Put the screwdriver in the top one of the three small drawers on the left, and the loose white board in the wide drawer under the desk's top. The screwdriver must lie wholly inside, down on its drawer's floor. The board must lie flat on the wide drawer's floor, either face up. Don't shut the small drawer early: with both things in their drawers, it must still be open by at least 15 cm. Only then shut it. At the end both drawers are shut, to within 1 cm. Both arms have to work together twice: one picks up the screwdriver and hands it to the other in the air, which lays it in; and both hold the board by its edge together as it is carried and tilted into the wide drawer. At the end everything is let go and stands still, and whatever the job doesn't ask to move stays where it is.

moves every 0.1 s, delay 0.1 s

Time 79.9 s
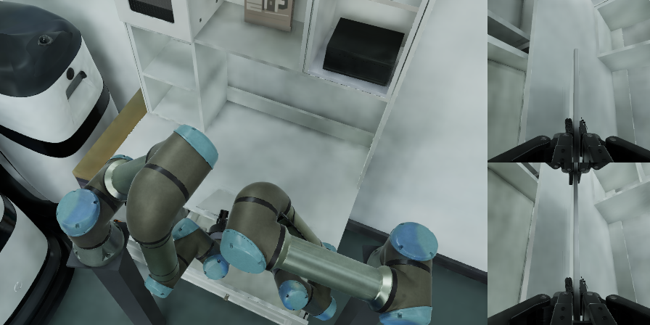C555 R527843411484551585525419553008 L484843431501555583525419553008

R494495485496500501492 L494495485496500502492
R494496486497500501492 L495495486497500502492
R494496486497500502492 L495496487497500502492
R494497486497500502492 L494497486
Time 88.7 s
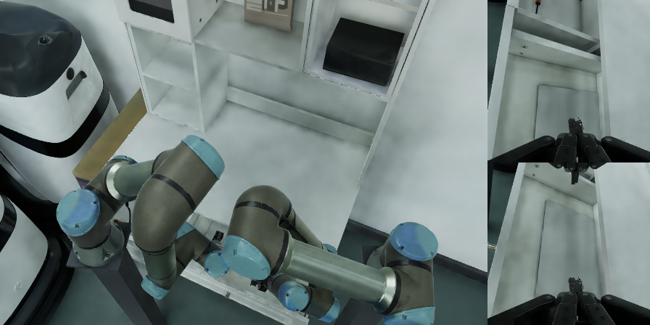C555 R518861391474575560537450578000 L476861411489581557537450578000

hold
hold
R499502498
R495505493
R490508485499500499500
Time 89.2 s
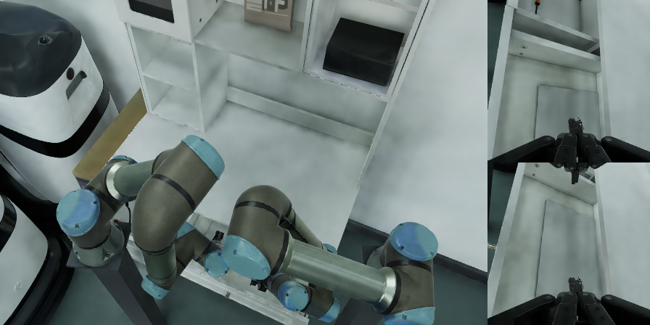C555 R518862391474575560537450578000 L476861411489581557537450578000

R484511477498501498500
R481511470498502497500
R479510465499502497500
R479507462499502497500
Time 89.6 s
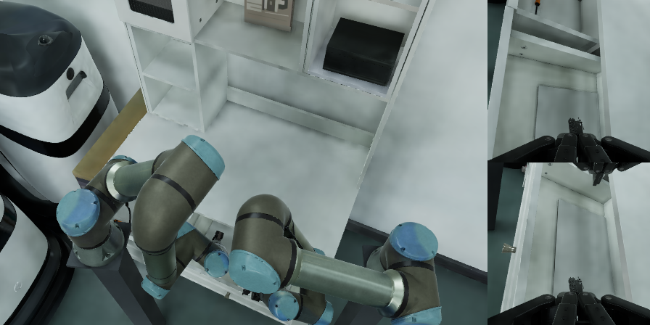C555 R511866381478578559537451579000 L476861411489581557537450578000

R480505461
R483501462500502498500
R487499465
R490497472502501498500
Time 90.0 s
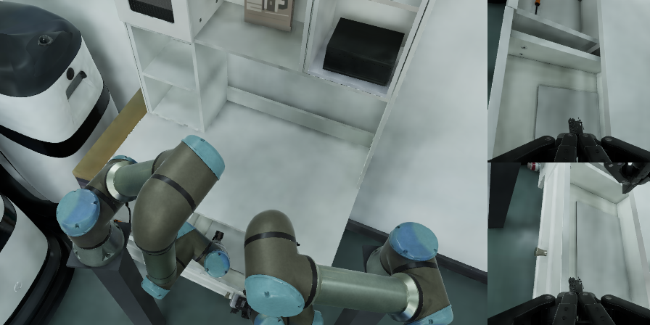C555 R505867368481578559537450578000 L476861411489581557537450578000

R494498482
R497499492
R499499498
hold
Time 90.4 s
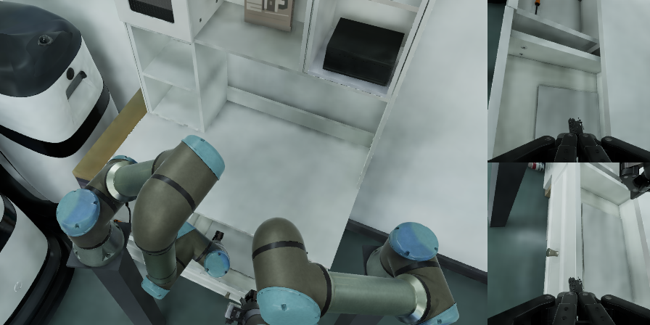C555 R503866364482578560537448577000 L476861411489581557537450578000

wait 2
R500503499
R499511500502502497500
R499521501504503494500
R498530502507505490500
R499533502509505489500
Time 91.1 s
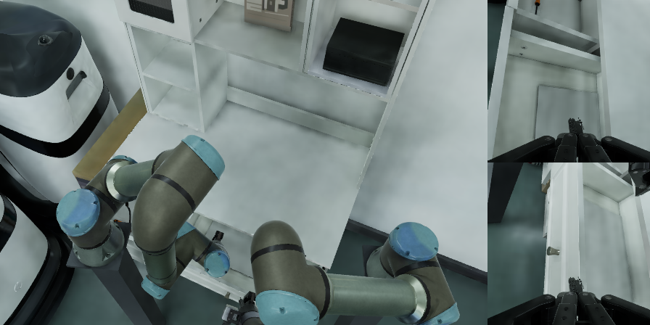C555 R503872364489576564536443574000 L476861411489581557537450578000

R498533501510505488500
R499530501510504489500
R499525501510503490500
R499519501509502493500
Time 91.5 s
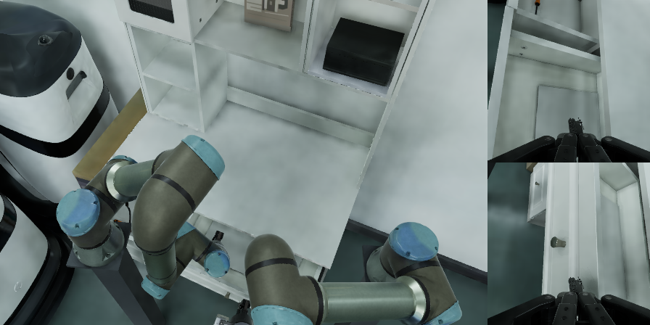C555 R501883364503568573531430564000 L476861411489581557537450578000

R500512500506501495500
R500506500502501498500
R501502500
hold
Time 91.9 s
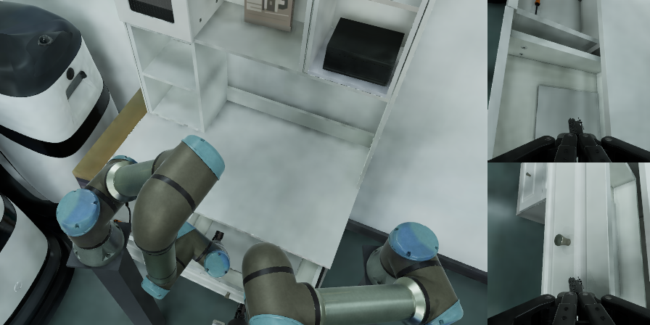C555 R501885364507565576528426561000 L476861411489581557537450578000

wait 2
L499500502
L495501506499498501500
L490502513498496503500
L483503520497494504500
L478504526496492505500
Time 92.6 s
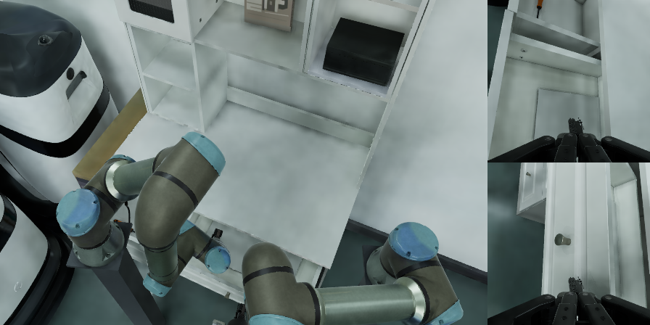C555 R501885364507565576529426561000 L473862415485582555535453581000

L472505530495490506500
L466506533493488507500
L459506534491487508500
L453506534490486507500
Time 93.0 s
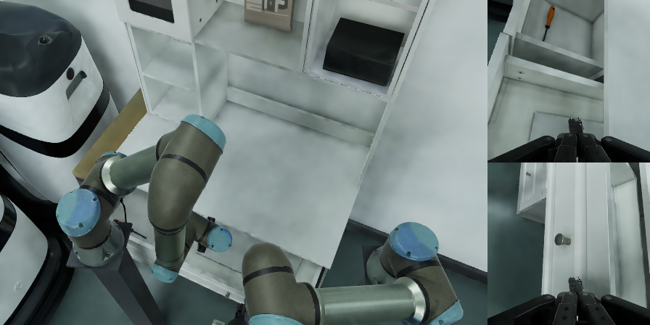C555 R501886364507565576529426561000 L462864427471584545527462589000

L448506533488485507500
L443506530487484506500
L439506525485482505500
L436506519485481503500
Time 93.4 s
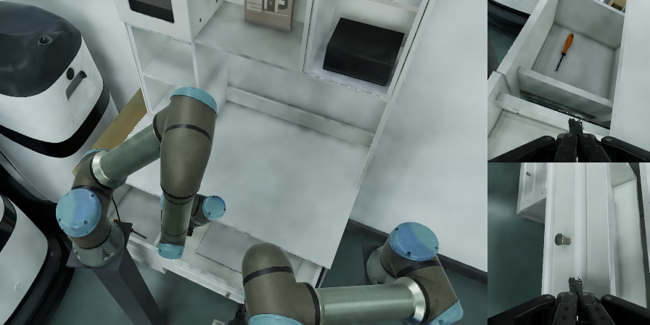C555 R501886364507565576529426561000 L442866439456587524511479597000

L435505513483480501500
L435504507483480499500
L437503500482480497500
L439502493483480495500
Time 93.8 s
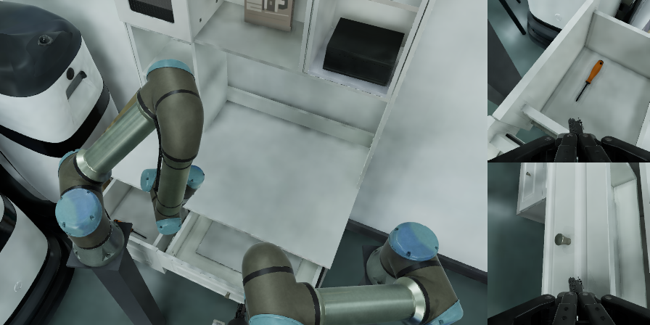C555 R501886364507565576529426561000 L419868443454588493486500599000

L443500487483479493500
L447499482485479490500
L453498479486478488500
L458497476488479486500
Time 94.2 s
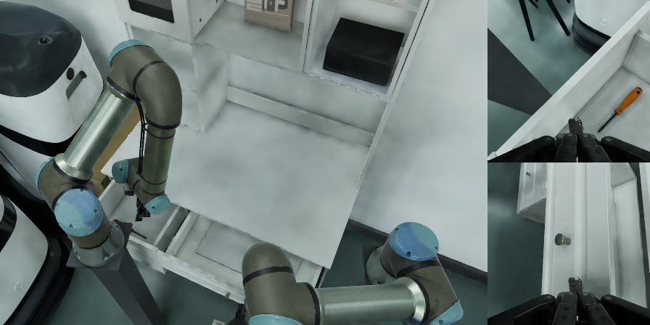C555 R501886364507565576529426561000 L399868438469588465462522590000

L464496474489478485500
L470495473492479484500
L476495473494479484500
L481494474496480483500
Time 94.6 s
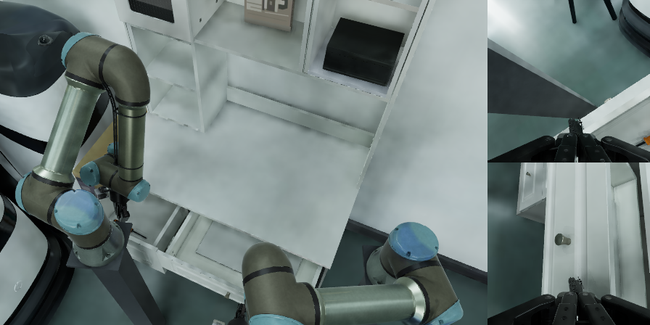C555 R501886364507565576529426561000 L387866429498586450446541573000

L485493476498480483500
L489492478500481484500
L492491481502482485500
L494492483503483486500
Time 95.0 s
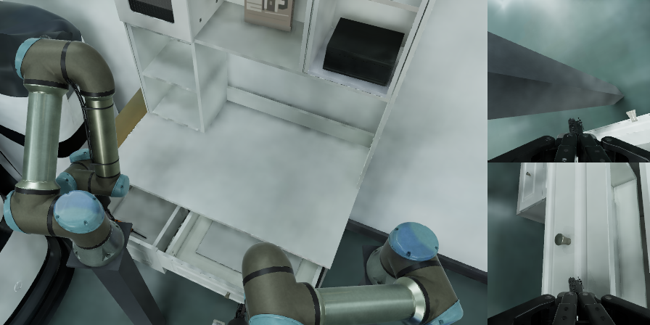C555 R501886364507565576529426561000 L383863421528583451440555558000

L496492486505483487500
L497492488505485489500
L498492490505486491500
L499493492505489492500
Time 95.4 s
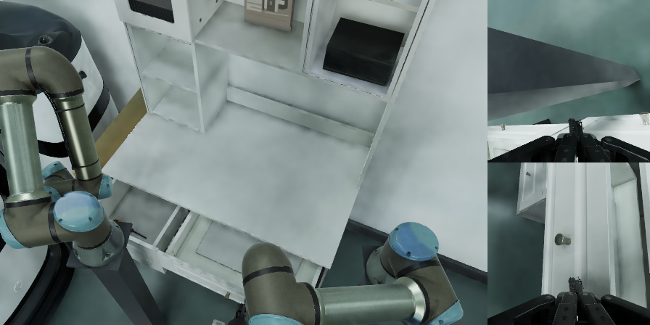C555 R501886364507565576529426561000 L381861416549579463438561549000

L499494494505490494500
L500495496504492495500
L500496497503494497500
L500497498502497498500
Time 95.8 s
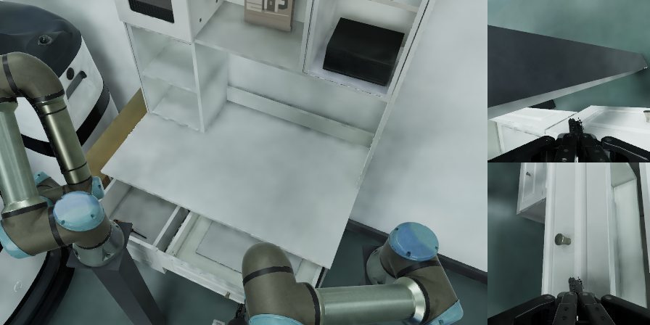C555 R501886364507565576529426561000 L381859415558577473437563545000

L500499498
hold
hold
hold
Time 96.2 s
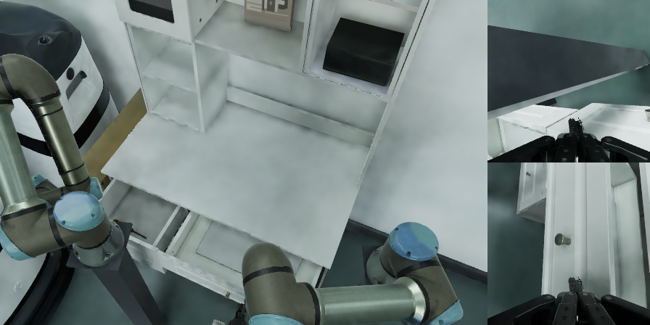C555 R501886364507565576529426561000 L381859415558577475437563545000

hold
L499503504501498499500
L495512513504493496500
L488526525508486493500
L480538532512480491500
L472546533515477491500
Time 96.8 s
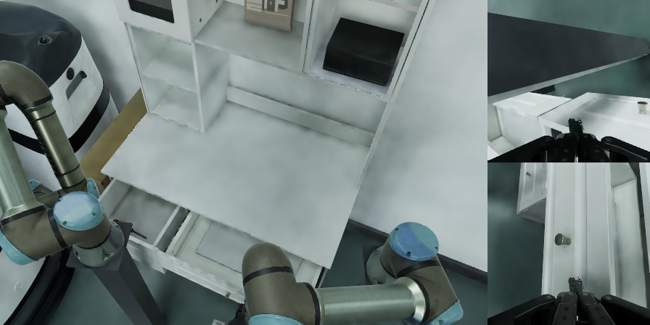C555 R501886364507565576529426561000 L378866422566574490435564541000

L467548528517476492500
L465546521517477494500
L470538513515481496500
L479525506510487498500
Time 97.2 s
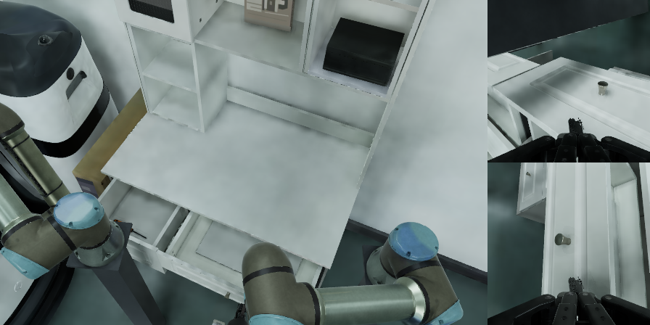C555 R501886364507565576529426561000 L366883431571566524430562535000

L491512502504494499500
L497503500
hold
hold
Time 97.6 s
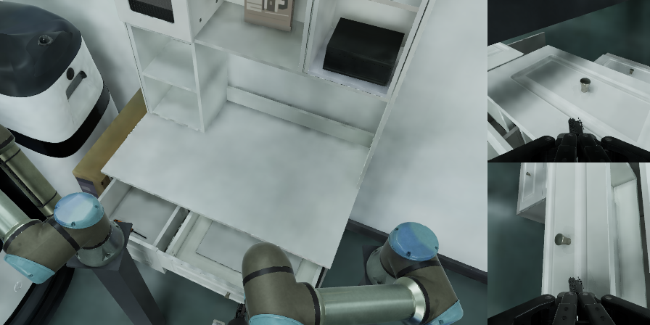C555 R501886364507565576529426561000 L364885431570564530429562533000

hold
hold
R503500505 L502500506
R505500511 L504500511
R507500515 L507500515
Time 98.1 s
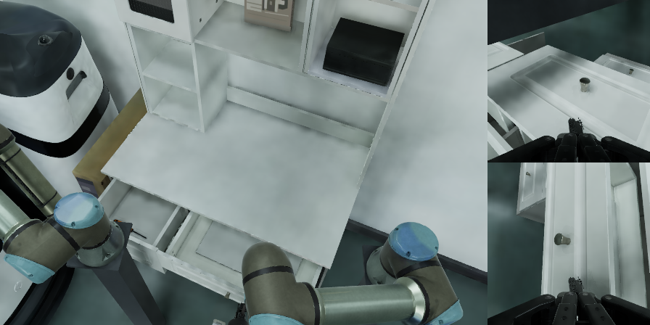C555 R502886366507565576529426561000 L364885433570565531428561533000

R506500515 L508500514
R506500515 L508501514
R506500516 L508500514
R506500514 L507500513
